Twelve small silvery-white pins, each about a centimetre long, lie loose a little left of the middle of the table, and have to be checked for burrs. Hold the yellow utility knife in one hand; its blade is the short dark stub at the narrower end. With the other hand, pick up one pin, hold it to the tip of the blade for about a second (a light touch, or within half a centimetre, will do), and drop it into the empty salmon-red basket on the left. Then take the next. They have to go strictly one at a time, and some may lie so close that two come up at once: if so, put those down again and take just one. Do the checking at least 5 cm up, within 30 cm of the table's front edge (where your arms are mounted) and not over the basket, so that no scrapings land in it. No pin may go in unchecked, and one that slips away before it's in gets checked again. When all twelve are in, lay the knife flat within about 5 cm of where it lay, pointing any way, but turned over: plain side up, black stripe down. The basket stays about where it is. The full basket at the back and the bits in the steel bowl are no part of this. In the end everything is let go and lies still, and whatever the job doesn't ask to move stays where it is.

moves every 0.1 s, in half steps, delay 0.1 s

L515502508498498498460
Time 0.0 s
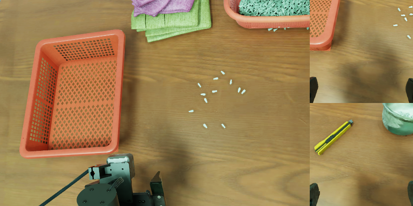C561 R561688289496555583600499505091 L439685298501563578600501498091

L530504514495498495460
L567490533491500491475
L587474548490498489493
L616478553484504490500
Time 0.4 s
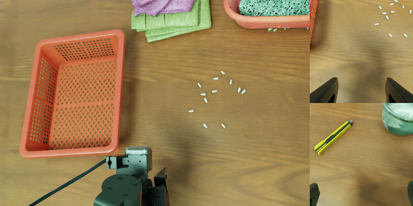C561 R561688289496555583600499505091 L450686301511567574599499486047

L629476557482506488500
L639486557481510493500
L645492555479516497500
L652492552480522499500
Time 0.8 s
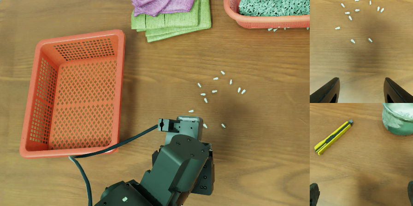C561 R561688289496555583600499505091 L471687310517577562597496477046

L656492551482528500500
L654492547480530503500
L649498542477530507500
L651500542479530511500
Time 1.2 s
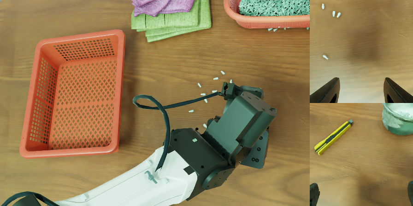C561 R561688289496555583600499505091 L494690317520586547594498465046

L656500545481532509500
L658500547485532508500
L656504547487532510500
L656512549492520503500
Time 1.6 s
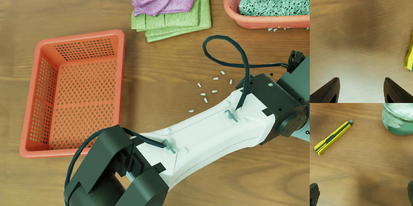C561 R561688289496555583600499505091 L517692324517593532588500452046

L656518549495508497500
L631526544
L613532541501498494500
L577528530501500496500
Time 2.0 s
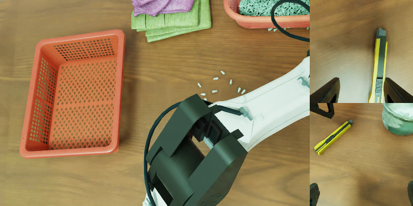C561 R561688289496555583600499505091 L540697332517595527584500446046

L554524523504504497500
L525524509502504502500
L510530503
L508522501
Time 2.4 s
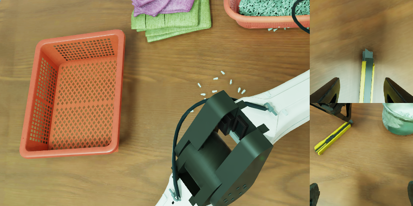C561 R561688289496555583600499505091 L547702335518595527584500445046

L504520499
L499520496
L499520496
L499518496
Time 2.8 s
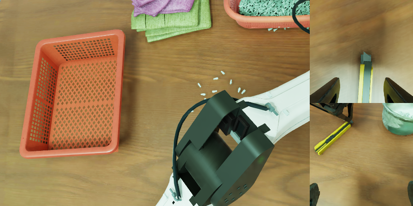C561 R561688289496555583600499505091 L547702335519594528584499445046

L501518496
L501518496
L501516496
L502516498
L502516498
L502516498
L502516498
L502516498
L502516498
L502516498
L502516498
L500516498
L500514498
L498506500
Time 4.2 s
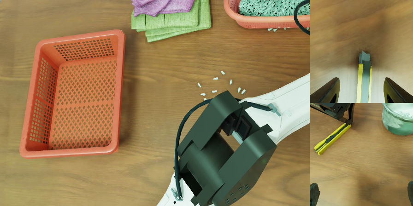C561 R561688289496555583600499505091 L548704335518594527583500444046

L498504502
L498504502
L498504502
L498504502
L498504502
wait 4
L498506500
L500512498500500502500
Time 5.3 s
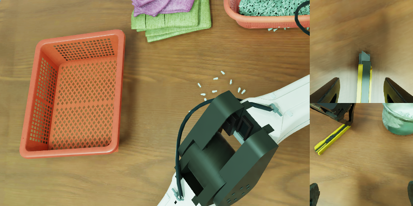C561 R561688289496555583600499505091 L548704335518594528583500444046

L497512496
L497516494
L497518496498502500500
L497516496
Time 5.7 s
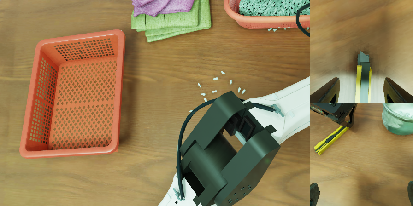C561 R561688289496555583600499505091 L548706335518594528583501444046

L497518494
L497518494
L497516492
L497518492
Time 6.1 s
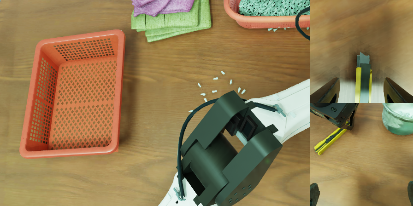C561 R561688289496555583600499505091 L548708334518594528583501444046

L499518492
L499516492
L499518492498502500500
L497522490
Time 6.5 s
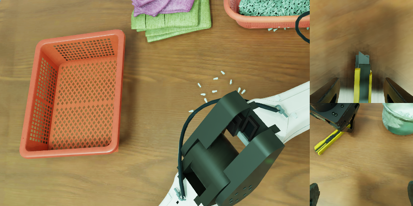C561 R561688289496555583600499505091 L548709334519594528582501443046

L500500500500500500500
L500500500500500500500
hold
hold
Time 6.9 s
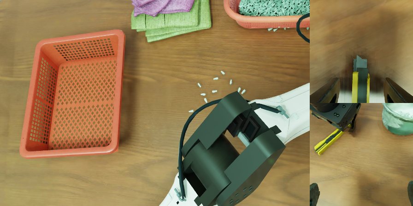C561 R561688289496555583600499505091 L549709335519593530582501443046

R500500500500500500460 L504490501500500498480
R500500500500500500460 L509480505499500496480
R500500500500500500474 L504490501500500498465
R500500500500500500493 L502498500500500498474
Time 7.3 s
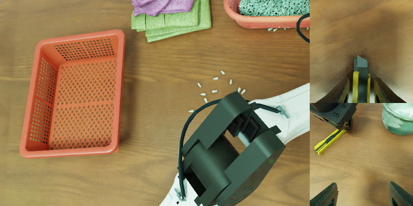C561 R561688289496555583600499505051 L549709335519594530582502443022

L504450499501500494484
L506402501505500489483
R493460509510496517500 L483380510500482474483
R489420520521494531500 L469356526500464456490
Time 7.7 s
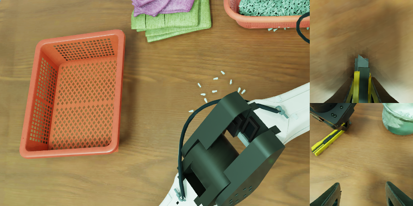C561 R561688289496555583600500505046 L547709334517594529582502443017

R468412545523488567500 L452340529491444420490
R442412565523478596500 L434340535482428396490
R409436573507464620500 L416360532470428385490
R385450574492454634500 L412378522463436382490
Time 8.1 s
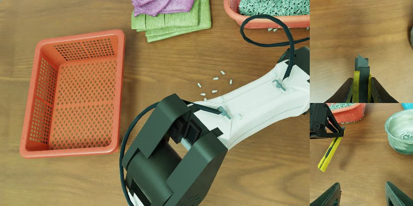C561 R560676299481540590596528508046 L540690340544581538589469466017

R380448583478446634500 L411400516460452384490
R385446587465438630500 L409410517458464387490
R390458584448434620500 L412428518457478393490
R392460584438430609500 L413444516456490397490
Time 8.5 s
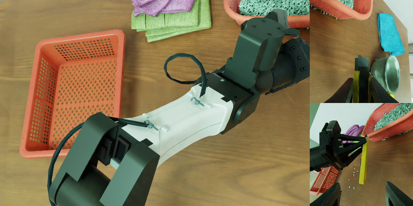C561 R544667317441515579558577529046 L524676348572549550559420494017

R389470576426424593500 L426448506462504412490
R389480572418420578500 L439448498466512426490
R400480562431436556500 L462464489471518450490
R410482553445456538500 L476478485475518465490
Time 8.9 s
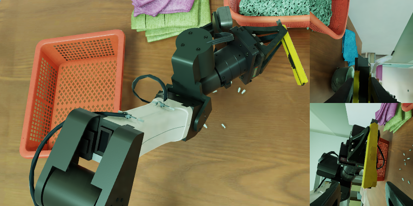C561 R528663333413499550507599514046 L511667354584517551517402504017

R434488533461476522500 L500484474485518482490
R451492525475488511500 L516488470495518491490
R486504512487498506500 L515490474499514496490
R508514503492504503500 L507490481499510496490
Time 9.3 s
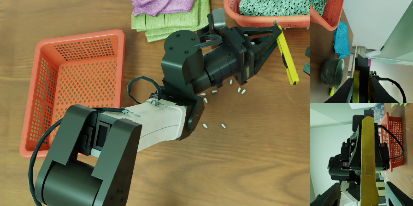C561 R518663337407497537494600492046 L510666353588512546508401510017

R513510504496506501500 L506490485499508496490
R508510503 L504490487499508496490
R507504505 L504490487500508498490
R507504505 L504492487500508498490
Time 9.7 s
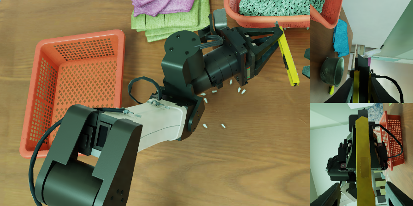C561 R517664337407498537494599490046 L510666352588511545508401509017

R507504505 L504490487500506498490
R507504505 L503490490500506498490
R507504505 L503490490500506498490
R507504505 L503490490500506498490
R506502503 L503490490500506498490
R505502503 L503490490500506498490
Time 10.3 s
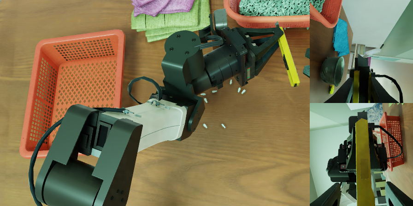C561 R518664337407498538494599490046 L510666352589512545508401509017

L503490490500506498490
L501490492
L501490496
L499490496
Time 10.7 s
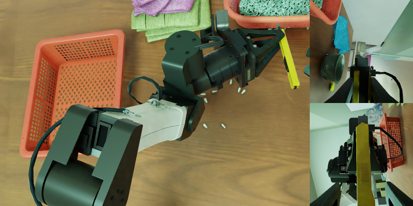C561 R518664337408498538493599490046 L511666351590512543508401510017

L500490498
L500490498
L498490498
L498490498
L498490498
L498490498
L498490498
L498490498
L500490498
L500490498
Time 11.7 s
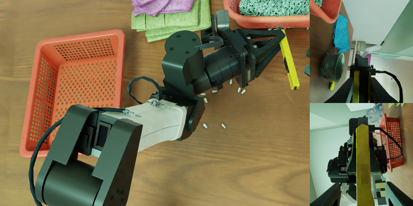C561 R518664337408498538494599490046 L511666351590512542508401510017

L498490500
R481490509502496502494 L498490500
R464480517504494501494 L500490500
R453478525504496501500 L500490498
R443476524504496501500 L500490500
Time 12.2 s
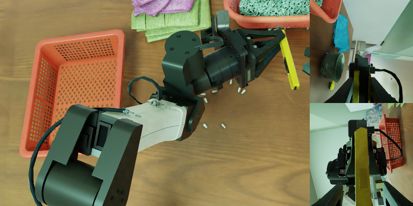C561 R517664339407498538494599489041 L511666351590512542508401510017

R449482523 L500490500
R455486524 L498490500
R464482519508500503500 L498490500
R472476514512500502500 L500490500
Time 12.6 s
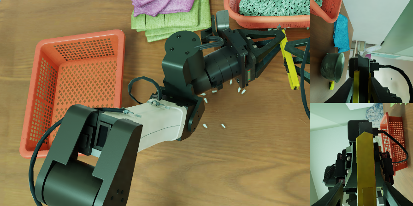C561 R510664342407498537494599489041 L511666351590512542508401510017

R493492505506504501500 L500490500
R510506501500506502500 L500490500
R510506499 L498490500
R503508495 L498490500
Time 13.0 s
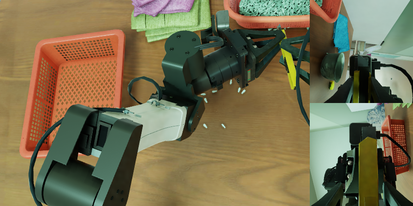C561 R509664343408497539493599491041 L511666351590512542508401510017

R501506496 L498490500
R499502496 L500490500
R499502496 L500490500
R499502496 L500490498
R499502496 L500490500
R499500496 L500490500
R499502496 L500492500
R499502496 L500492500
R499502496 L500492500
R499502496 L500492500
R499500496 L498492500
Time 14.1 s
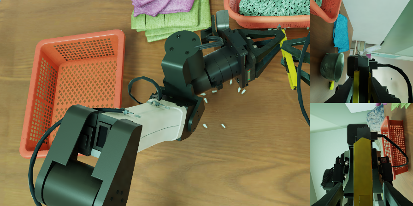C561 R509664343408497539493599490041 L511666351590512542508401510017

L498492500
L500494500
hold
hold
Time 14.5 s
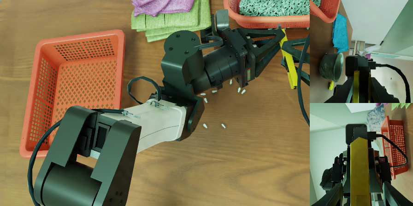C561 R509664342408497539493599490041 L511665351590511542508401510017

hold
R500500498500500500460
R500500498500500500460
R500500500500500498481 L498496502
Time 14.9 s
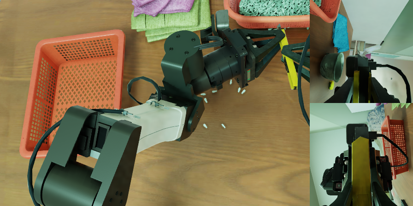C561 R509664342408497539492599490019 L511666351590511542508401510017

R500500500500500500481 L498496502
R500500500500500500481 L500496502
L500496500
L500496502
L500496502
L500496502
L500496502
L500496502
L500496500
L500496502
L500496502
L500496502
L500496500
L500496500
L500496500
L500496500
L500496500
L500496502
L500496502
L500496500
L500496500
L500496502
L500496502
L500496502
L500496500
L500496500
hold
L500496502502500498515
L500496500502500498515
L500498500500500500513
L500508500
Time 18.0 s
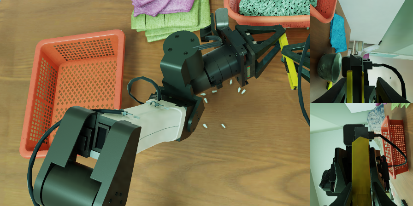C561 R509664342408497539492599490020 L511664351590509542507401508031

L500508500
L500508500
L478490501502496500500
L456470502508494497500
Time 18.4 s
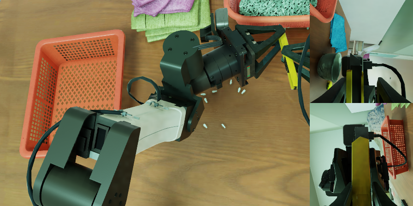C561 R509664342408497539492599490020 L511664351590510542507401509032

R503484475517502494490 L432482491512488516500
R507472451531504490490 L414496488515482534500
R485482405554504478490 L410488490536482560488
R460486374575504470490 L413488496551486580488
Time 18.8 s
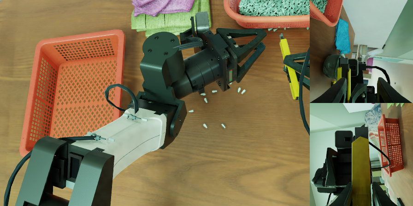C561 R510667337409499540496600493020 L501661347587518547515402509029

R435510366589508457490 L409504500558498597494
R420526372596512448490 L406506507563510608500
R411548395599514440490 L407530515556528613500
R407562414600516434490 L407558517545540619500
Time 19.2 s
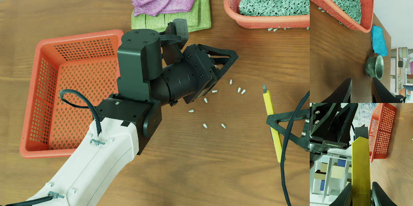C561 R498673312408505539517595527020 L487664342572548550558419496021

R389552441605518429490 L409568517537556618500
R375542461611518428490 L409570517528566617500
R368536478615516424490 L423574515520584612500
R362526493617514423490 L435576511513598609500
